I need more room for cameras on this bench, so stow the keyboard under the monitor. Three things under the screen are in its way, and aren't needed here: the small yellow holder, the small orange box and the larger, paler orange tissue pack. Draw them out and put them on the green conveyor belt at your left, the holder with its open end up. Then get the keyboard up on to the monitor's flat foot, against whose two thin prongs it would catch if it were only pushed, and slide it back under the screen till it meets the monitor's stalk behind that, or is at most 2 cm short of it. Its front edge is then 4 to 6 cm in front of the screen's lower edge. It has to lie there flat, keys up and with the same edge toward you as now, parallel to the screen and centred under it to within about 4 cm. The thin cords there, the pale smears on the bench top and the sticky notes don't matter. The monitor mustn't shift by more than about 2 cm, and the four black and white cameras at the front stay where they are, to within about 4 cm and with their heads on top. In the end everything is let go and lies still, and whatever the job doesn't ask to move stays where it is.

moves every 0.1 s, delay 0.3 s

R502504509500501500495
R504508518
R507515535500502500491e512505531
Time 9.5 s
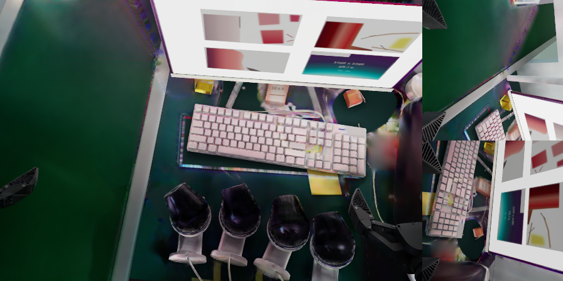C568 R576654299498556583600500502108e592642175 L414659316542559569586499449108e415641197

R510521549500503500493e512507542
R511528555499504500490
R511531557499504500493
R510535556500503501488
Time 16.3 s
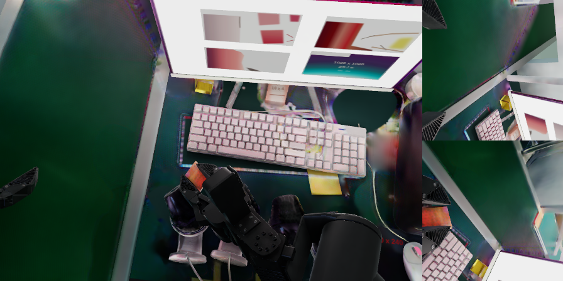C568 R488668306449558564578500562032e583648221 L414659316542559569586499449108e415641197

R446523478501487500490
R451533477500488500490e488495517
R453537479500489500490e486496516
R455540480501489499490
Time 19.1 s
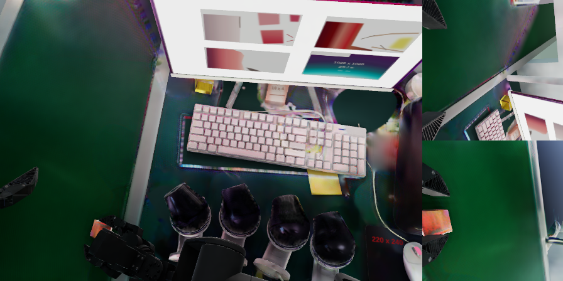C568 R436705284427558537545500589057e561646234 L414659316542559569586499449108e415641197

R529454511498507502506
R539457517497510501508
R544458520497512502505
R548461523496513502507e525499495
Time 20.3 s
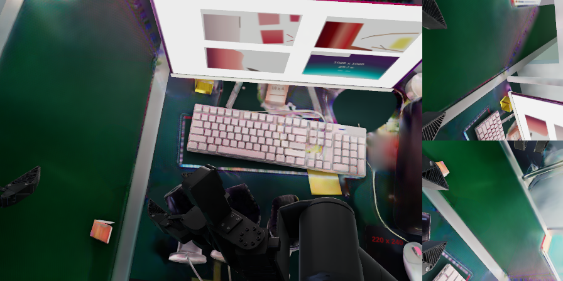C568 R482668301442562553575515564075e585646227 L416660317540560569587499450108e416642198

R562508526495516501506 L559517528503494499493
R562515525494516501508 L561518529502493498493
R561519525494516501505 L561518529502493498495e532512517
R560523523494515501507 L561518529502494498493e529509516
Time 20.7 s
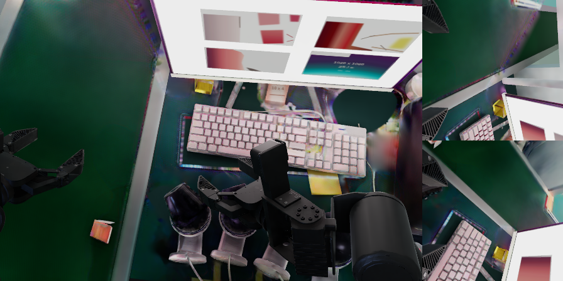C568 R507670311453565560587521545083e593645221 L432667326532558575592501460100e426647202

R559524523495515501505 L559520527501494498495
R560525523495515501508 L560519528502494498493
R559524522494515501506 L560518529502493499495
R560524522494515501508e500500501 L560519528502493499492e516501523
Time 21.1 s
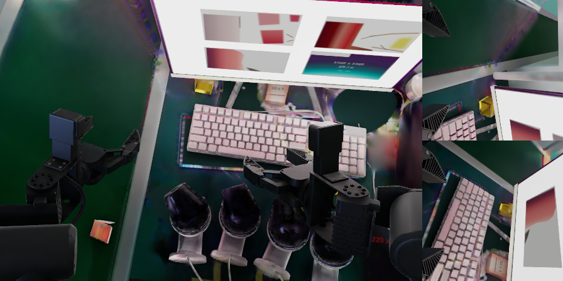C568 R530677321465569563594526524091e598643217 L454675338523556580596501472093e440652208

R559523523494514501505e498500504 L559519528502494499494
R558522524495515501507 L553521528501494499495
R558521524495515501506 L551520529501494499500
R555521523495514502506 L537520529501497500500
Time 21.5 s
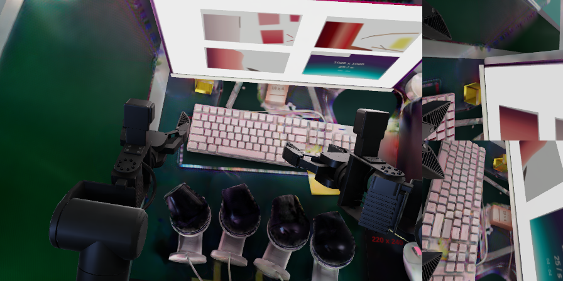C568 R554687329476574563596529502099e601642216 L477683349513553584599501484085e453654217

R554519522495514502500 L525520528500499500500
R540513517497510501500 L510515522
R527508512498507500500 L505509515
R513504506499503500500 L502504507e490497511
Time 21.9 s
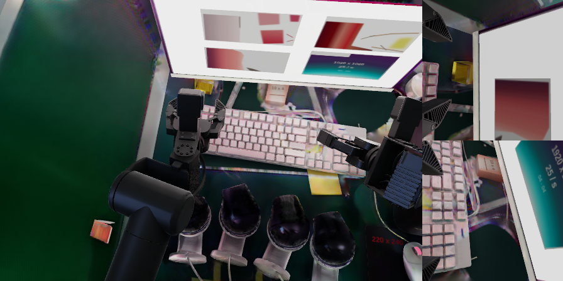C568 R577696338487579560593530481106e601641221 L494692361508552585600500491082e456653229

R506501503 L502502502e490499507
R502500501 L499499502
R502500500
R502500500
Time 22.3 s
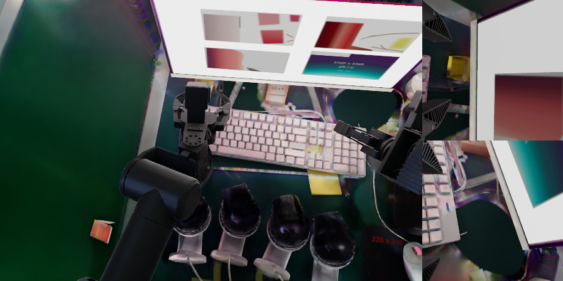C568 R585700342491580559591530473108e601640225 L496696366507552585600499492082e456651236

R502500500
R502500501
hold
hold
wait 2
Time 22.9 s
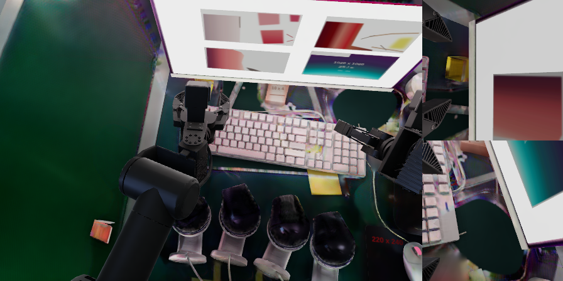C568 R586700342491580559591530473108e601640225 L496695366507552585600500492082e455651236

L500502502
L500503505
L501506510
L503508514501499500500e493494520
L504510516e493492524
L501510518
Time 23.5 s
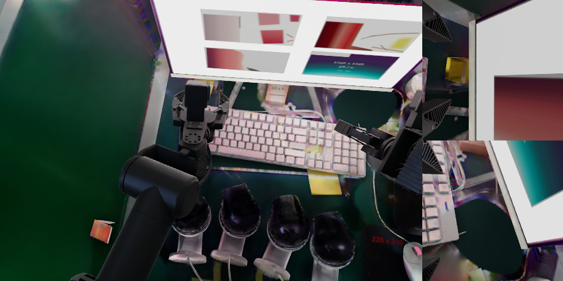C568 R586700342491580559591530472108e601640225 L496697367507552585600500492082e455650238

L502510518500499500500
L504510518
L505510517500499500495e502488524
L503508517500499500495e500487525
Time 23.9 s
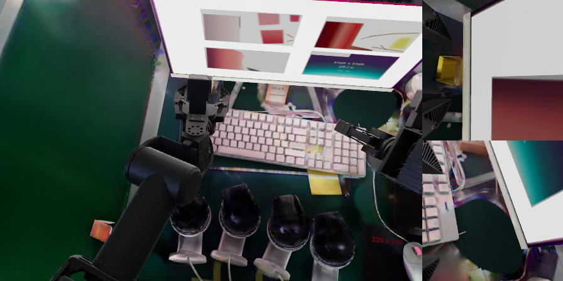C568 R586700342491580559591530472108e601640225 L496701374506551586600500493082e454648246

L501506513
L501504508
L503502503500500499460
L503500501500500500460e498497504
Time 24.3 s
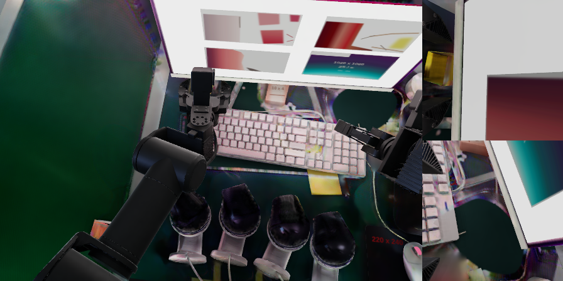C568 R586700342491580559591530472108e601640225 L497705381504551586600500495078e456643254

L503499500500500500462e497498503
L501499501500501500480
L500500500500500500488
L500500500500500500488
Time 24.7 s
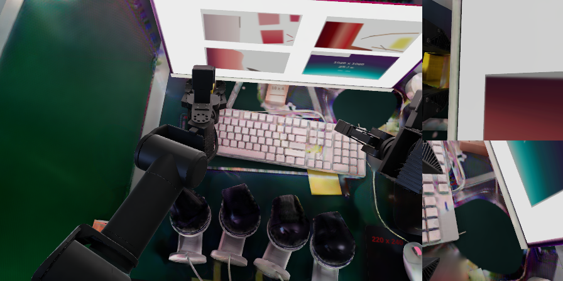C568 R586700342491580559591530472108e601640225 L498706382504552586600500495047e457642257

L501500500500500500488
hold
hold
hold
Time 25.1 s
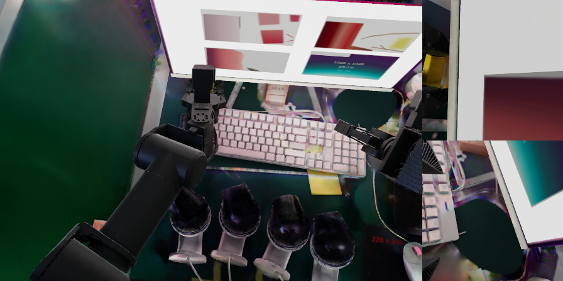C568 R586700342491580559591530472108e601640225 L498706382504551586600500495043e456642257

hold
L497499499500501499490
L493499499500502500490
L482499497499504501490
L476499495498506500490e465500497
L468498492498507501490e457499495
L466499489499508502490
L465499486499508501490
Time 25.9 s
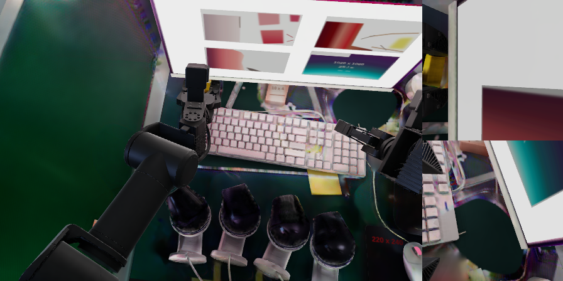C568 R586700342491580559591530472108e601640225 L494704381509552585600499490043e450642256

L463501484498508501490
L461496482496508502490
L462492479495509502490
L463484475494510503490
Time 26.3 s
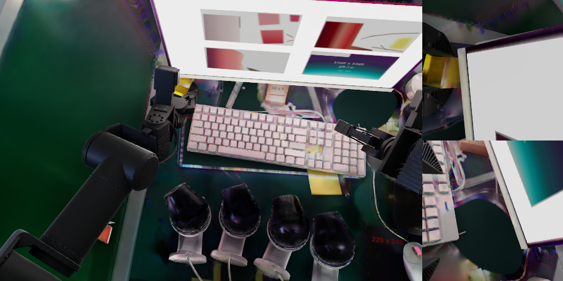C568 R586700342491580559591530472108e601640225 L481704377518554582598499479043e433641252

L462481471492510504490
L467481472489511508490
L470486473487511512490
L477489476485512516490
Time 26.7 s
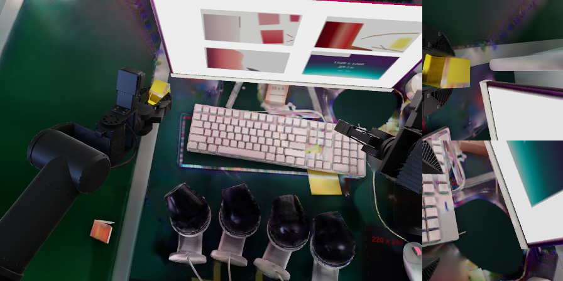C568 R586700342491580559591530472108e601640225 L467700367528562573594499465043e416635248

L479494477483512519490
L482494478483512519490e505477532
L481494480483512519490e509475534
L482495479482512519490
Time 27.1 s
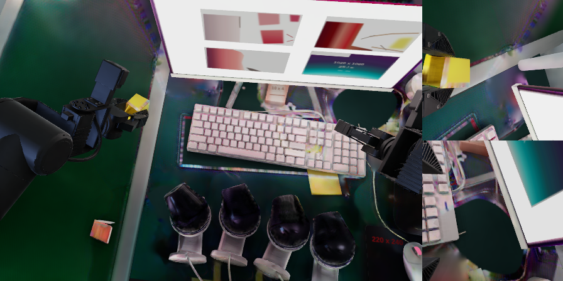C568 R586700342491580559591530472108e601640225 L455697354524582552586507449043e405624252

L481495479482512520490
L480495479482512520490
L480495479482512520490
L477496479482512521490
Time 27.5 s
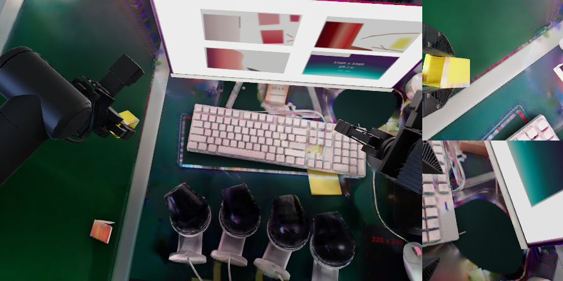C568 R586700342491580559591530472108e601640225 L447696343507597524572512432043e409614266

L476496479482513521490
L475496479483513521490
L474496480484512521490
L478505484487509517490
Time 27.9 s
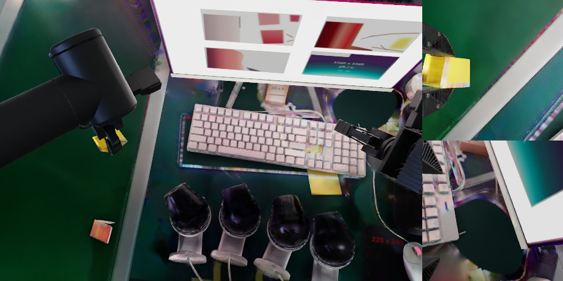C568 R586700342491580559591530472108e601640225 L440696333482598497556508417043e418601279

L482514489490507513490e531499510
L488521493495504507490e522507504
L492523499499501503490
L495517499
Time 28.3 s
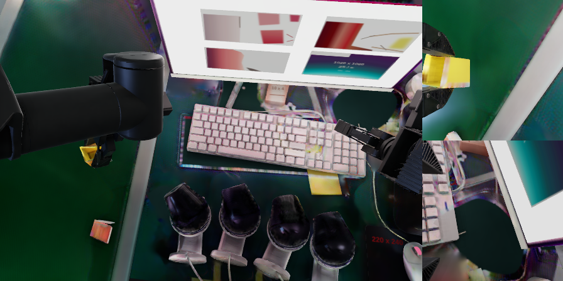C568 R586700342491580559591530472108e601640225 L433697324457588481541501409043e431594287

L498512497
L499505499500501500526
L500502500500501500526
L500501500500500500521
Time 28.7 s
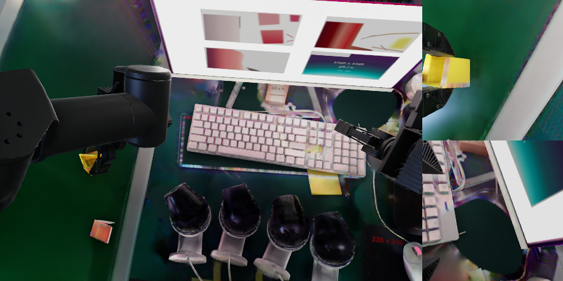C568 R586700342491580559591530472108e601640225 L430705323453586480540500408043e437598287

L499500500500500500508
hold
hold
hold
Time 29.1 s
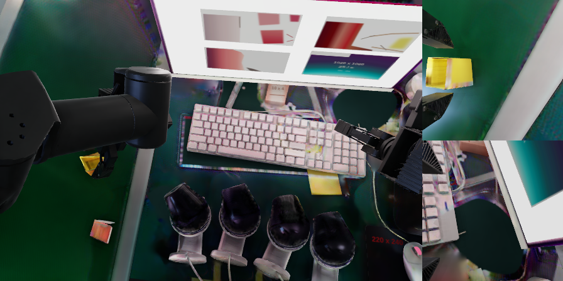C568 R586700342491580559591530472108e601640225 L430705324453586480539500408067e438598287

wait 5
L499494500502500496500
L499488499504500492500
L498474500507499485500
L500465501509499478500
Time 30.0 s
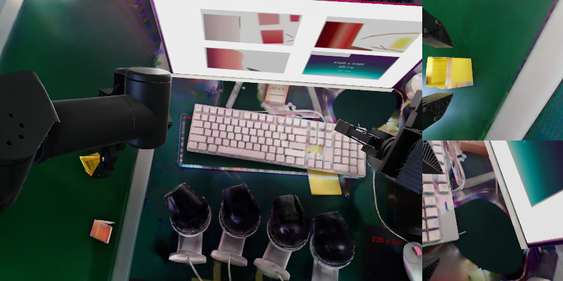C568 R586700342491580559591530472108e601640225 L430705323454586481538500408068e435597286

L511466506512497477505
L525473510513496479505
L545487514512494483508
L554497517512491486506
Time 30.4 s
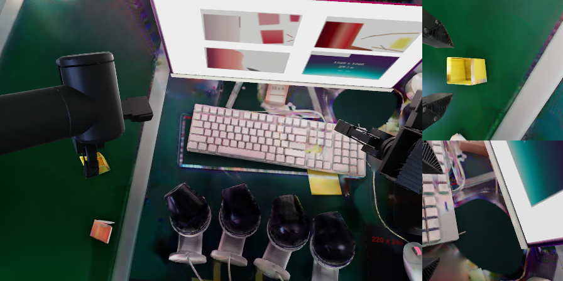C568 R586700342491580559591530472108e601640225 L429696323475596489540500408068e414590280

L564503517511490486508
L564504518511490487505e514527503
L564505518511490487507e515527503
L563504519511490487505
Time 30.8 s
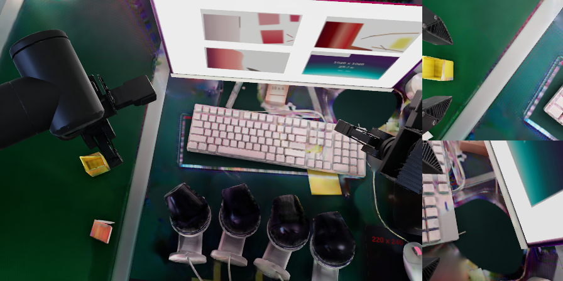C568 R586700342491580559591530472108e601640225 L447691330499600507550507414076e406593274

L562505517510490487507
L563506516510490487505
L563506516510490487508
L563506516510490487506
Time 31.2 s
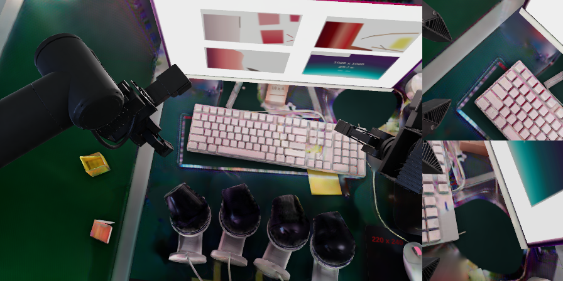C568 R586700342491580559591530472108e601640225 L473692338514596526564511424083e413605274

L563506516511490487508
L562506515511490487505e533537490
L562506514510490488507e538537488
L563507514509490487505
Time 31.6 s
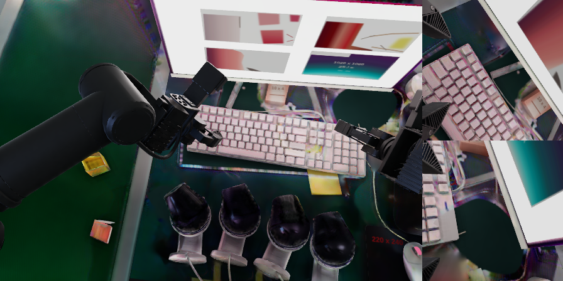C568 R586700342491580559591530472108e601640225 L499693347526586545577510436091e422617273

L560508515509491488505
L554511515509491490500
L541517515505494493500
L529522516502497496500
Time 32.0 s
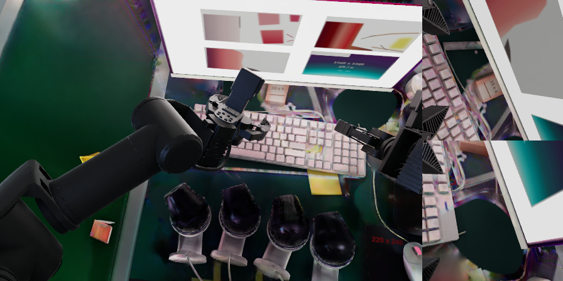C568 R586700342491580559591530472108e601640225 L524694355532571562586505450098e437629269

L513518516
L508512510
L503506506
L502501502
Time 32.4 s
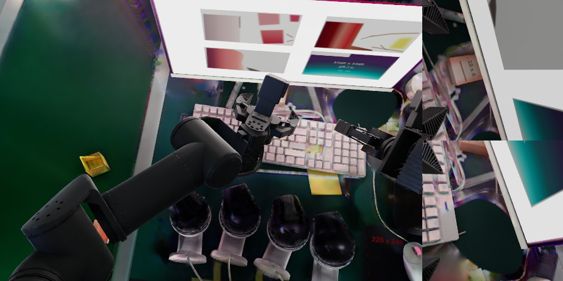C568 R586700342491580559591530472108e601640225 L539700362534563570590500457100e453633268

hold
L502499500
L502499499
L502499499
